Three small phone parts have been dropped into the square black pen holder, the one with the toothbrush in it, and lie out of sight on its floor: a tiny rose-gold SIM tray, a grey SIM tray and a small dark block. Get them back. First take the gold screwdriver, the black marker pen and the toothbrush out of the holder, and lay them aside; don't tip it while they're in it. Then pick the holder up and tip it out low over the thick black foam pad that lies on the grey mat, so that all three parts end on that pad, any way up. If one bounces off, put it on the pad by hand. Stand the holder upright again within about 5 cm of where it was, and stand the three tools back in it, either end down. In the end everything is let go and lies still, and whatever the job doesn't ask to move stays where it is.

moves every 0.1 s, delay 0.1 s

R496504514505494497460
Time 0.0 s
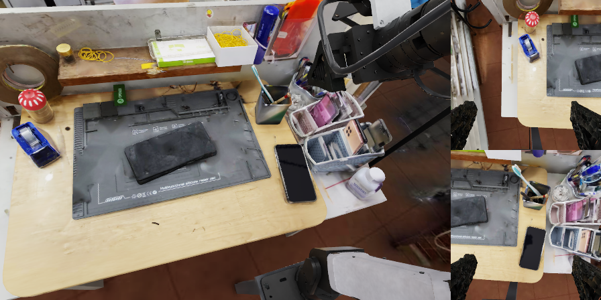C560 R553565325487587547595498531094 L416565288484586548596503527094

R492508528510488495460
R493507528510489495464
R489510532512486494485
R486514535512483493492
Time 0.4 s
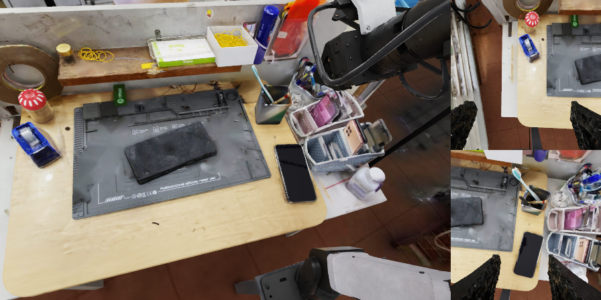C560 R552569331486585551592493538041 L416565288484586548596503527094

R486518534511483493500
R485519537511482492500
R484520539512481492500
R483518535511482493500
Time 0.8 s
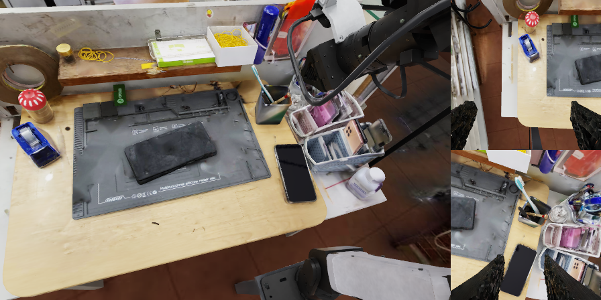C560 R549578339484583553584483551041 L416565288484586548596503527094

R483519536511482493500
R482519537512481493500
R482517533511482494500
R481520533510481494500
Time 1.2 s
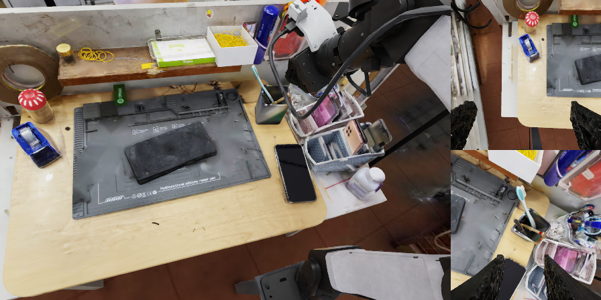C560 R546587348483582555574474562041 L416565288484586548596503527094

R479520535510480495500
R480518532509482496500
R480521532509482496500
R479522533510482496500
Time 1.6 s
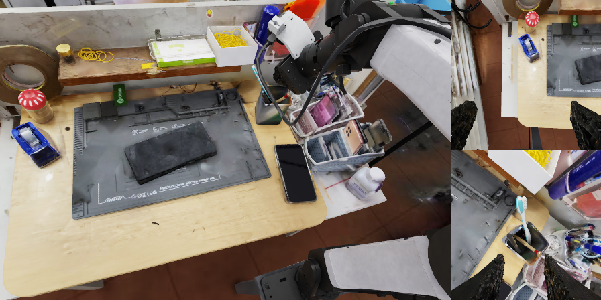C560 R543595357480580556562466571041 L416565288484586548596503527094

R480519529509484497500
R482523527507487498500
R484522524505490500500
R485522522504492500500
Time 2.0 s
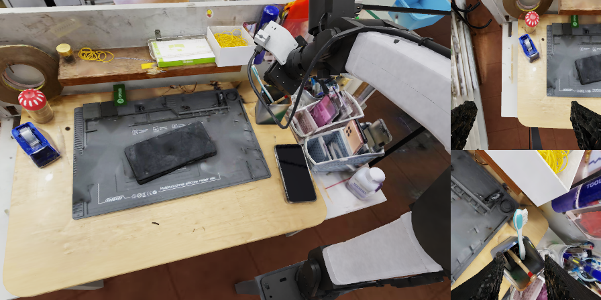C560 R541603364478579557553460575041 L416565288484586548596503527094

R486519517503494501500
R487516512502495502500
R488514509501496502500
R489514507501496502500
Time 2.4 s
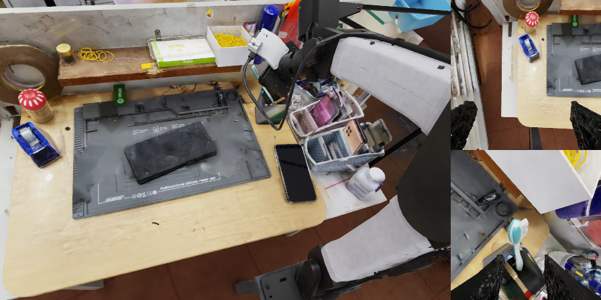C560 R540609368477579558551459576041 L416565288484586548596503527094

R489514505500496502500
R490513503499496502500
R490511503499497502500
R490512503499497502500
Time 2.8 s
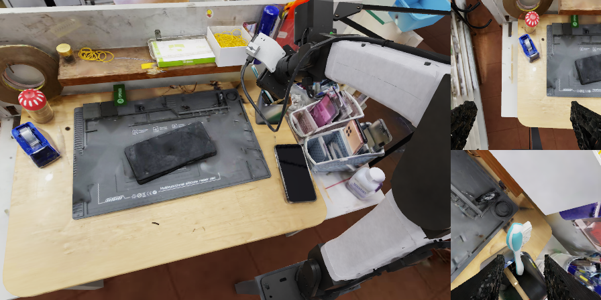C560 R540612369477579557551460576041 L416565288484586548596503527094

R490512503499497502500
R490510502499497502500
R490508501499497502500
R490505500500497502500
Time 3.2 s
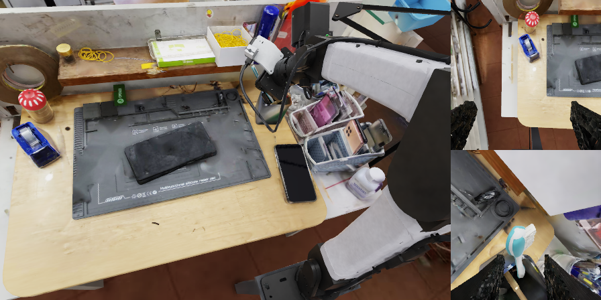C560 R540614370477580556551461577041 L416565288484586548596503527094

R490505500500497502500
R491505500500497502500
R491504500500497502500
R492504500499497502500
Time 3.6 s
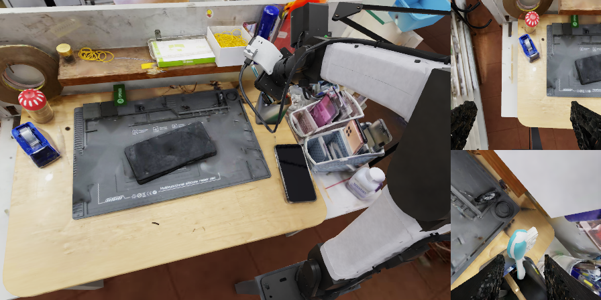C560 R539614370477579557550460577041 L416565288484586548596503527094

R494504499499498502500
R496504498
R499502499
hold
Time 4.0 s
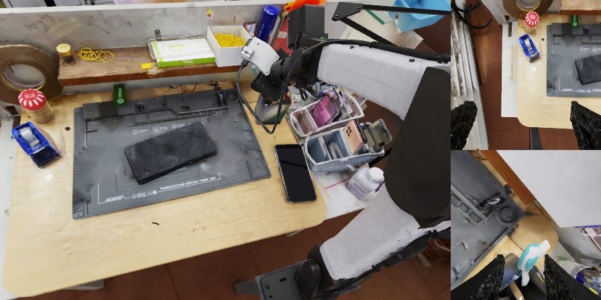C560 R537615370474579555549462578041 L416565288484586548596503527094

R502500500
hold
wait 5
R501499500500500499460
R502500500500500499460
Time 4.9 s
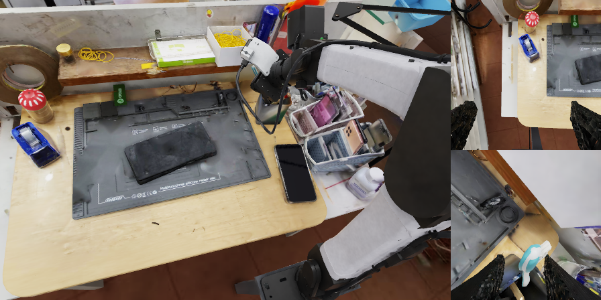C560 R537615370474579555549462578018 L416565288484586548596503527094

R502500500500500499483
R501500500500500499495
R501500500500500499495
R501499500500500500495
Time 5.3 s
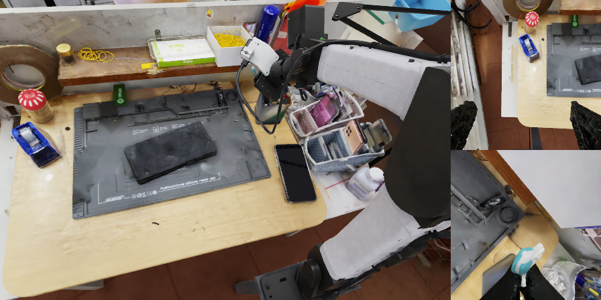C560 R537615370474579555549462578006 L416565288484586548596503527094

R499489494496501499495
R497478488493502498495
R492459487493502498495
R487442490495502498495
R486430493498502499495
R488427493499502498495
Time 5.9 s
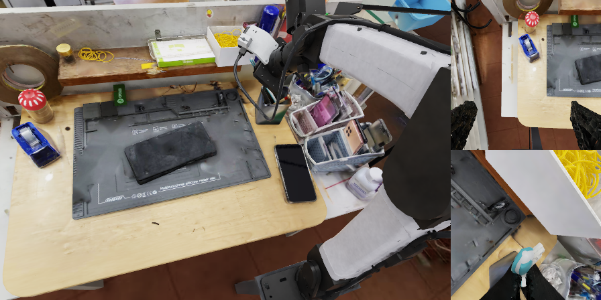C560 R533603370474582552547464580006 L416565288484586548596503527094

R491445478497501494495
R493464463493500490495
R496489448489499487495
R499494444489499486495
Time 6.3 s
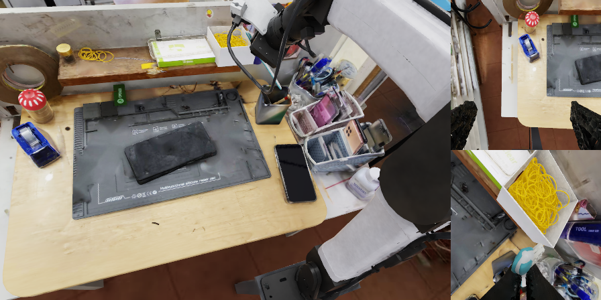C560 R528593364479586547542465584006 L416565288484586548596503527094

R503491446492499486495
R504495445493499486495
R504502444491499485495
R504505445491499486495
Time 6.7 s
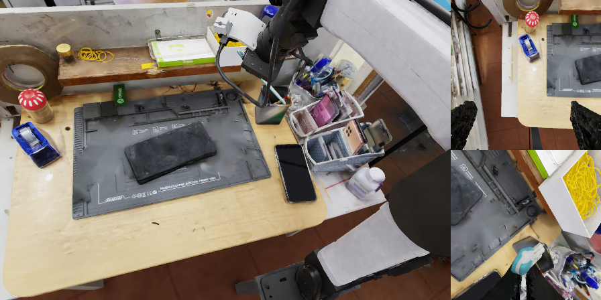C560 R525593350487591539533467588006 L416565288484586548596503527094

R503506447491499486495
R504508448492499486495
R504507451492500486495
R504511452492500486495
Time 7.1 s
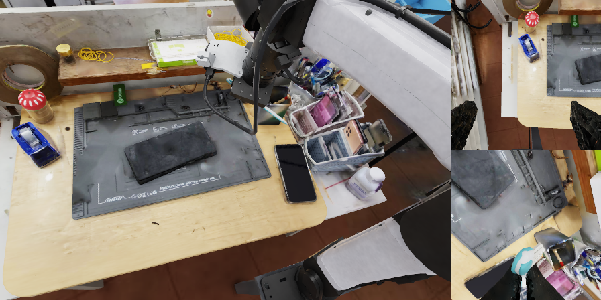C560 R521598336496595530523471593006 L416565288484586548596503527094

R504513454492500486495
R505515455493499486495
R504516457493499486495
R504518459493499486495
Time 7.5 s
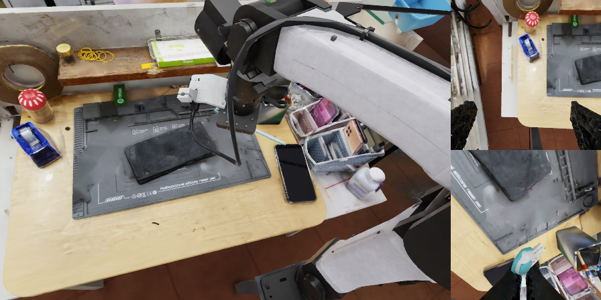C560 R518605324506597522515478596006 L416565288484586548596503527094

R504520461493499486495
R505525463492499485495
R505529464491499484495
R505532465490499483495
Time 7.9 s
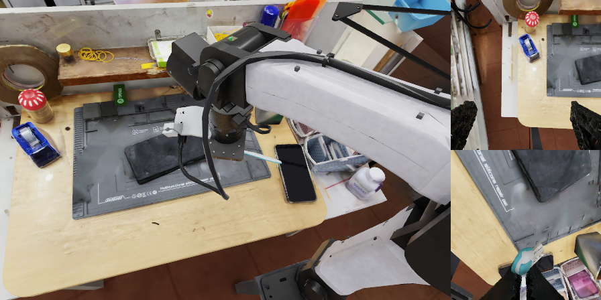C560 R514613313514598515508483598006 L416565288484586548596503527094

R508522474493500486495
R507521475494500487495
R506523474494499487495
R503530470492497485495
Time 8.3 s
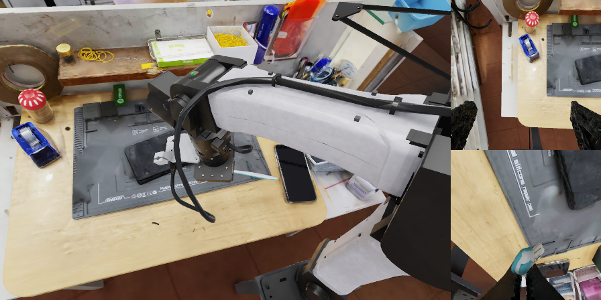C560 R513622306523597508503491600006 L416565288484586548596503527094

R505523477494498488495
R503521483496499490495
R503519487498500493495
R501522486497499493495
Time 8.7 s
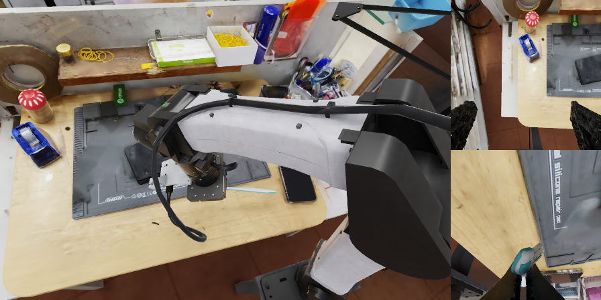C560 R511630300531595504498496600006 L416565288484586548596503527094

R503521486497499493495
R503513490498500494495
R505510492498501495495
R508508492498501495495
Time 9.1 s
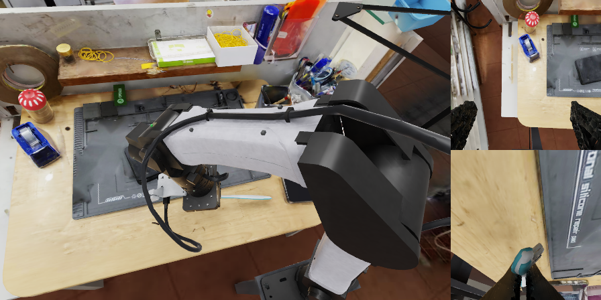C560 R510636298534594504496498600006 L416565288484586548596503527094

R510509492498501494495
R511509491497501494495
R510508492497501494495
R510507492498501494495
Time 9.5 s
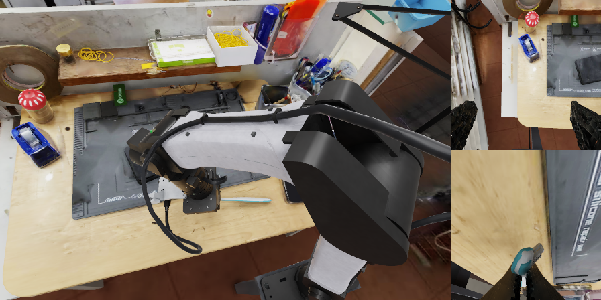C560 R511640298536593503496499600006 L416565288484586548596503527094

R510507492498501494495
R510505492498501495495
R508503493498501495495
R507502494498501496495
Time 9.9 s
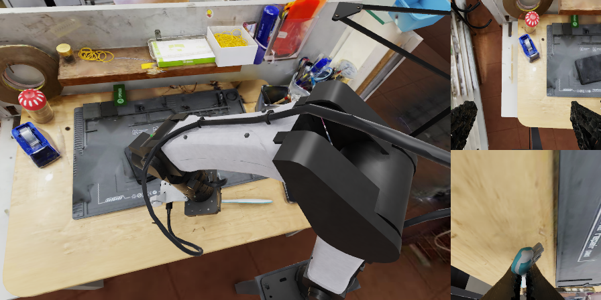C560 R512641297537593502495499600006 L416565288484586548596503527094

R506501494498501496495
R506501494498501496495
R506501494498501496495
R506500495499501497495
R505499495499501497495
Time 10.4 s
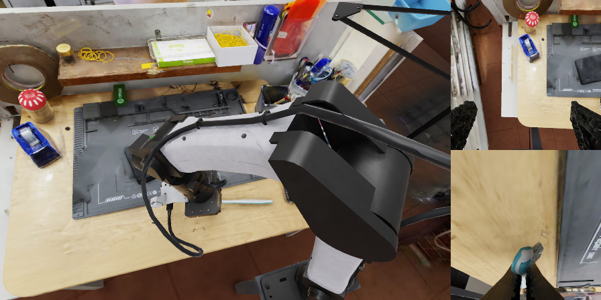C560 R513642297538592502495499600006 L416565288484586548596503527094

R505499496499501497495
R504498497
R504498497
R504498498
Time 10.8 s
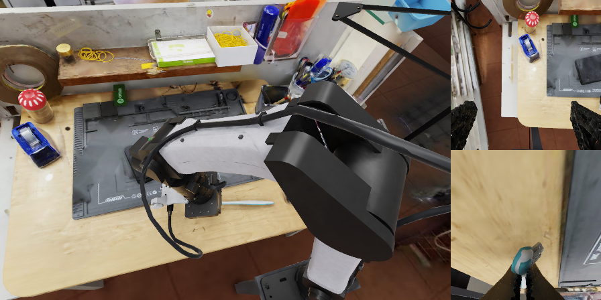C560 R513642296539592502496499600006 L416565288484586548596503527094

R503497498
R503498498
R502498499
hold
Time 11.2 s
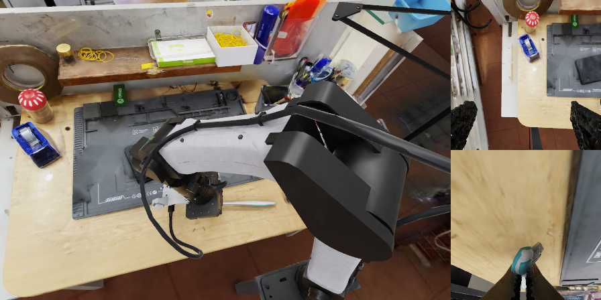C560 R514642296541591501496500600006 L416565288484586548596503527094

hold
hold
hold
hold
R499499501500500501525
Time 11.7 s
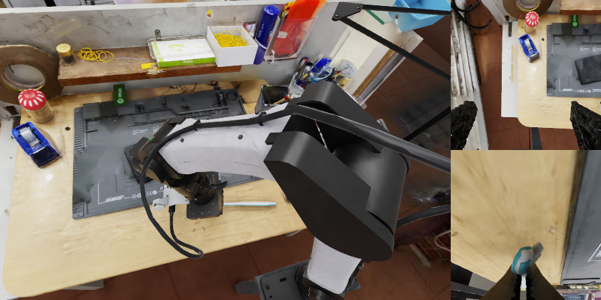C560 R514641296541591501496500600006 L416565288484586548596503527094

R499500500500500501525
R499500500500500501519
hold
hold
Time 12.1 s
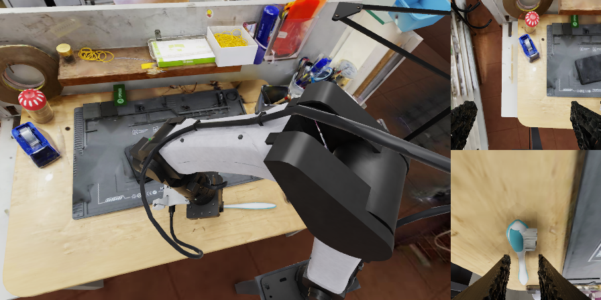C560 R514641296541591501497501600030 L416565288484586548596503527094

hold
R501482502
R504465503499498500500
R506453518503501507500
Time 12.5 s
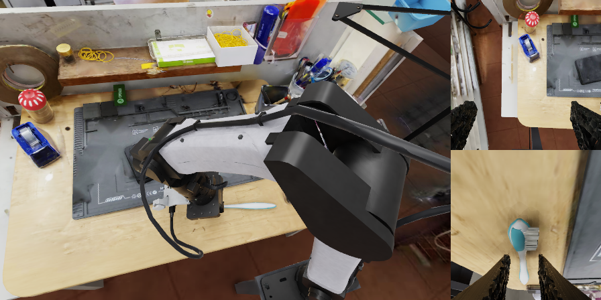C560 R515640295543590500496502600030 L416565288484586548596503527094

R505447533507502514500
R512446548510506520512
R514448555511507522512
R513452558512507523507
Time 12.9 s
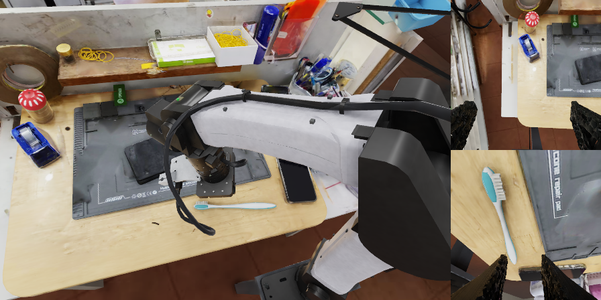C560 R519625306527596504505494600041 L416565288484586548596503527094

R510454559513506523500
R506462556513505522500
R502467554514504521500
R499471554515503521500
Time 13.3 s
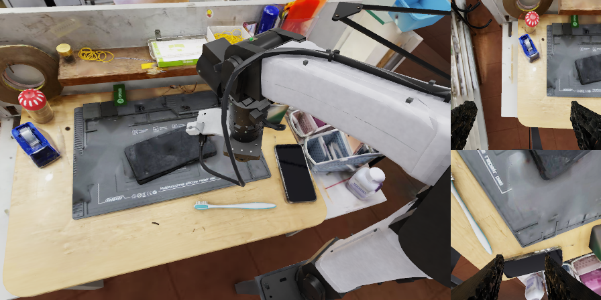C560 R526615320512599509517489598042 L416565288484586548596503527094

R498473557517503521500
R499474561518504521500
R500474563519504521500
R497476554518502517500
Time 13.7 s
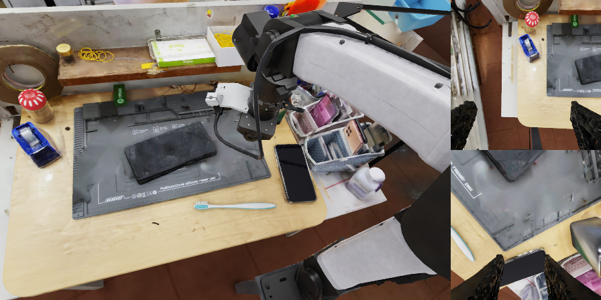C560 R531611331498599514526487596042 L416565288484586548596503527094

R498480555518502516500
R500484557517503516500
R506486565518505516500
R504488560517504514500
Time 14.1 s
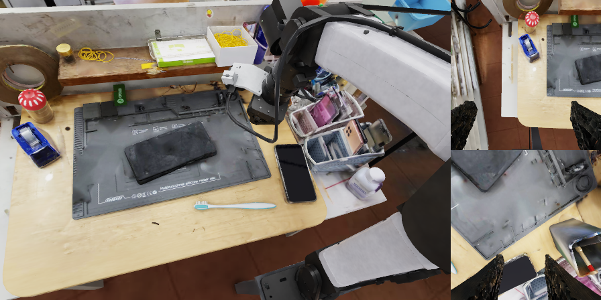C560 R534609341488597522534483593042 L416565288484586548596503527094

R504493559517504512500
R504495558516503511500
R507496559516504511500
R508495557516504510500
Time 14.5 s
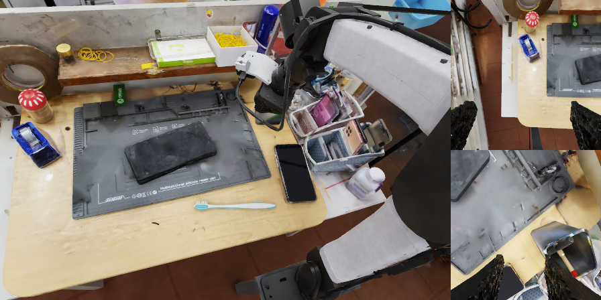C560 R538613351482595527541482590042 L416565288484586548596503527094

R504496545514502507500
R499497537513500505500
R498498531511500504500
R499500527510500503500
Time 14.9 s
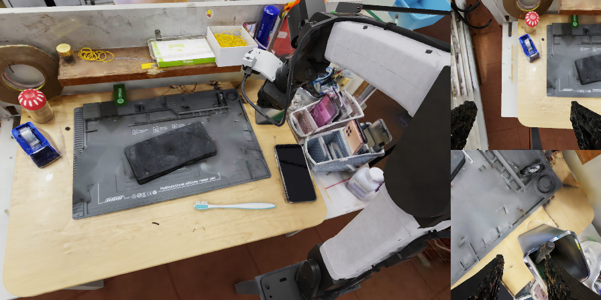C560 R540616356480593530543481588042 L416565288484586548596503527094

R500502524509500503500
R501503523508500502500
R501506521507500502500
R502508519506500502500
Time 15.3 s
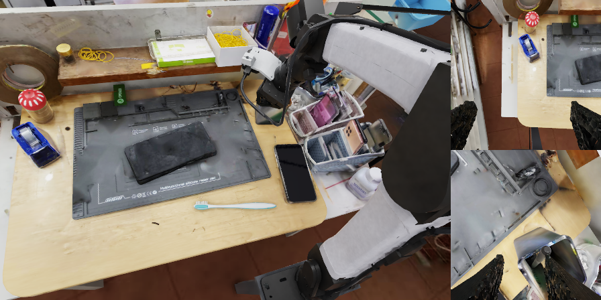C560 R539616358480593531543480588042 L416565288484586548596503527094

R502508518506500502500
R501505517507500502500
R501502518507500502500
R501499519508500502500
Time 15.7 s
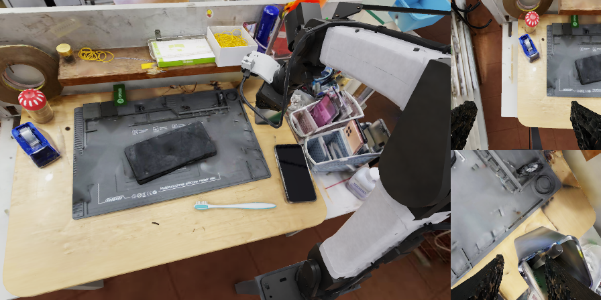C560 R540619358480593530543481588042 L416565288484586548596503527094

R501498519508500502500
R501498519508500502500
R501498518507500502500
R501499516507500502500
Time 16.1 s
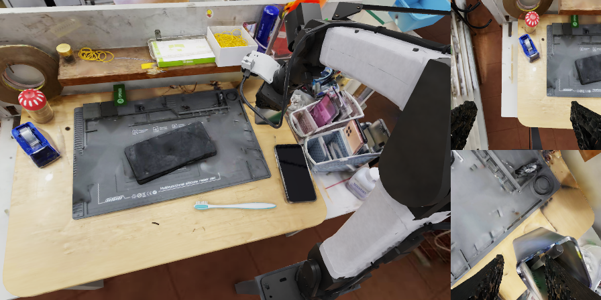C560 R540619359480593532543480588042 L416565288484586548596503527094

R500498513506500502500
R499497510505500501500
R498497507503500501500
R499498504
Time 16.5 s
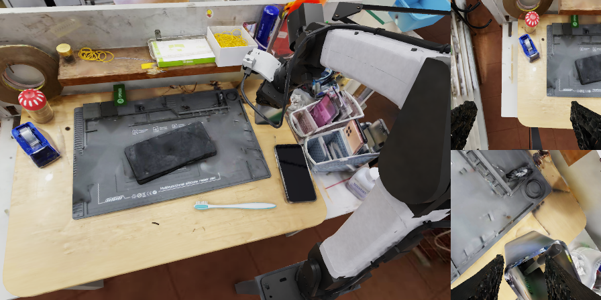C560 R540619362478591536544476587042 L416565288484586548596503527094

hold
hold
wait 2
R498488504504505505500
R497477507508509510500
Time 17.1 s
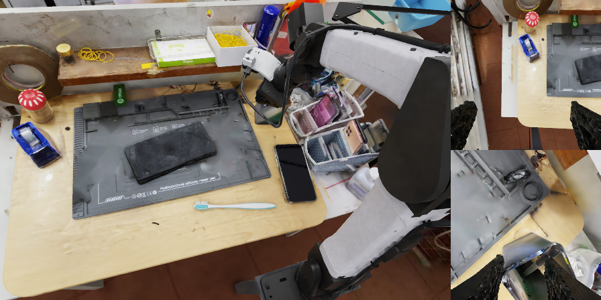C560 R540619362478590536544476587042 L416565288484586548596503527094

R496471510512513514500
R497465511515515516500
R497463513517516517500
R497464514518516517500
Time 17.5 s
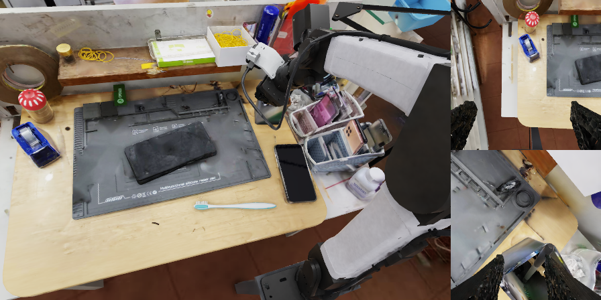C560 R539615364473584547556475579042 L416565288484586548596503527094

R498473509514514514500
R499479505511511512500
R499480505509508508500
R500480504508505506500
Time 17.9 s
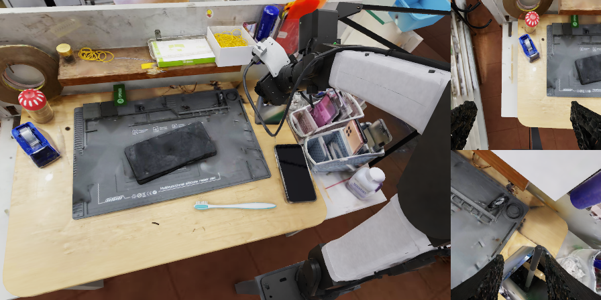C560 R539614365470578555567476570042 L416565288484586548596503527094

R500479504507504504500
R500480503506503503500
R500482501506502503500
R500482501505502502500
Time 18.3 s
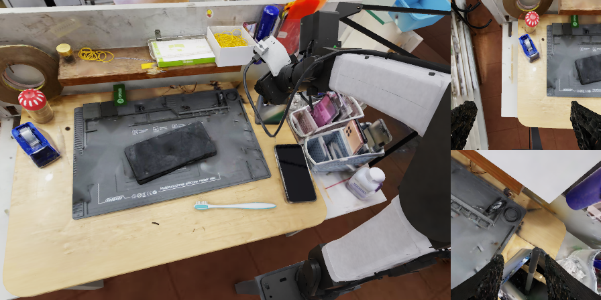C560 R539613366470576558568475569042 L416565288484586548596503527094

R500484501505502502500
R500490502503501501500
R501497501
R501502500
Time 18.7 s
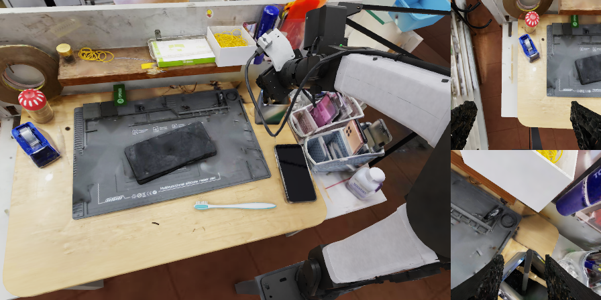C560 R539608366469573562570473567042 L416565288484586548596503527094

R501502499
R500502499
R500502499
R500502499
R500502499
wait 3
R502507508503504500500
R504511515505507501500
R505512518506508501500
R505513517504507500500
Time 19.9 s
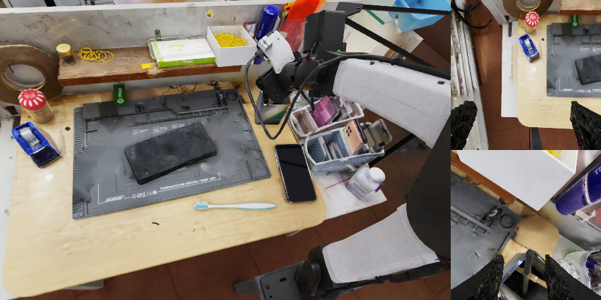C560 R539610367469570564572473564042 L416565288484586548596503527094

R504517514502506499500
R504519509500505498500
R504520507499505498500
R503519506498504498500
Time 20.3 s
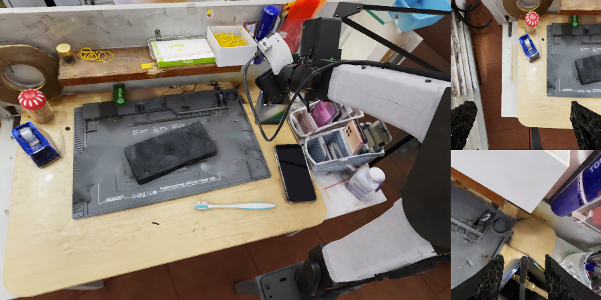C560 R540613369471569567574472561042 L416565288484586548596503527094

R503518505498504498500
R503519504498504498500
R503519504498504498500
R502516504498503498500
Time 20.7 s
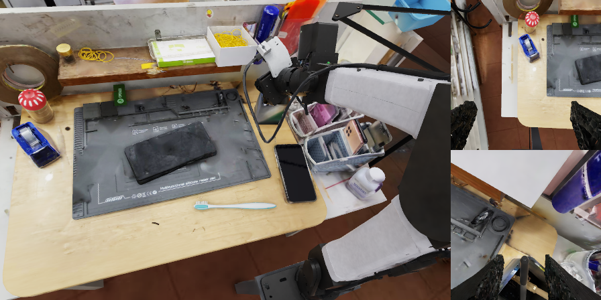C560 R540615370472569567575473560042 L416565288484586548596503527094

R502513504498503498500
R501511503498502498500
R501511503499502497500
R501511503499502497500
R501510503499502497500
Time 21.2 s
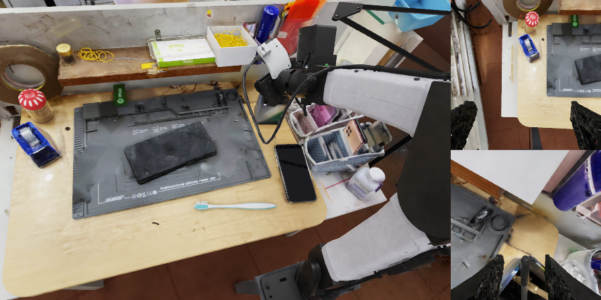C560 R541616370472569567576473559042 L416565288484586548596503527094

R502510502498502498500
R501506501
R500502501
R499499501
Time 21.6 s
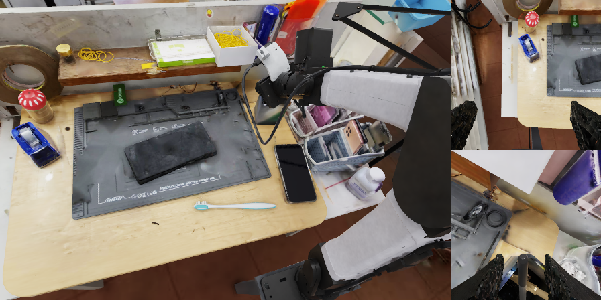C560 R542619370475571566576472558042 L416565288484586548596503527094

R498498501
R498498501
R498498501
R498498501
R498498501
R499498501
R499498501
R500498501
hold
R500497501
R500496501
R500496501
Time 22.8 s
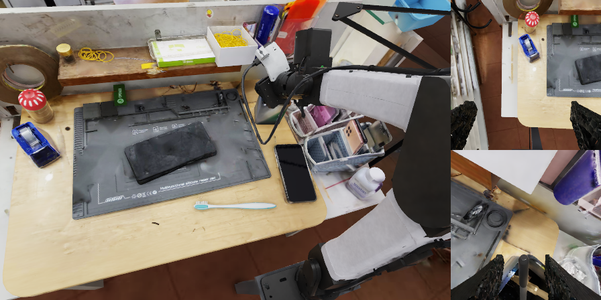C560 R542618371475571566576472558042 L416565288484586548596503527094

R500497500
hold
hold
R500500499500500500460
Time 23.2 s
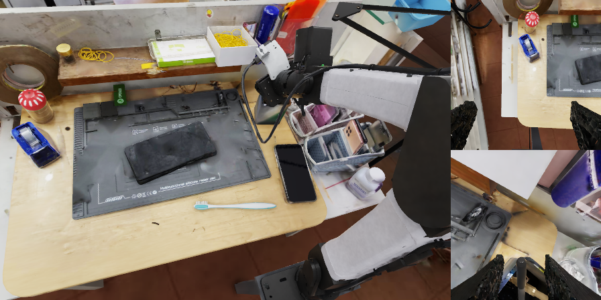C560 R542618371475570567576472558042 L416565288484586548596503527094

R501500499500500500460
R500500499500500500480
R500500499500500500493
R501500499500500500493
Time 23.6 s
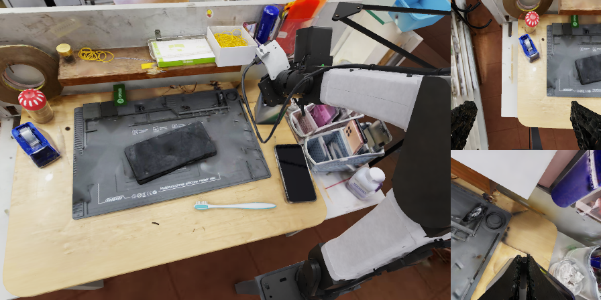C560 R542618371475570567576472558008 L416565288484586548596503527094

R500500499500500500493
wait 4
R498490495496501499493
R496479492492501499493
R492460495492501499493
R490445498495501499493
